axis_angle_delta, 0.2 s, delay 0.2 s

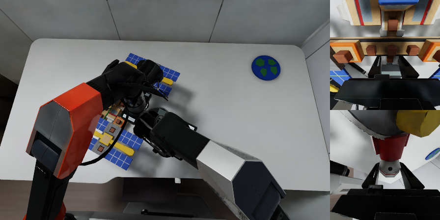R 292 -47 80, 27 -35 -90, 86 -34 39, 50. L 365 124 73, 1 3 -100, 92 -38 -1, 38. Camera 178 23 690, 32 2 -95, 8 -100 0

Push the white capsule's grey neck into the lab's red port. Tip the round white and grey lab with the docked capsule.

right position: 0.3 0.7 -0.1; rotation: 0.84 -0.53 0.06 1.8; gripper: 0.7
left position: -0.1 -0.2 0.1; rotation: -0.73 0.10 -0.67 0.8; gripper: 0.1
